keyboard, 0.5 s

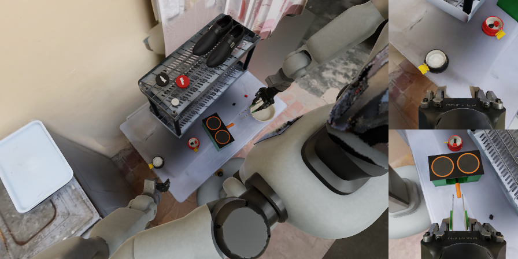R 303 887 437, -29 95 -12, -37 0 93, 37. L -157 1020 103, 10 88 47, 99 -4 -14, 49. Camera 1091, 0 94 34, 100 0 0

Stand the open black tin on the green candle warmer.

R> x2 L> a28 f10 w48 k4 e3 j1
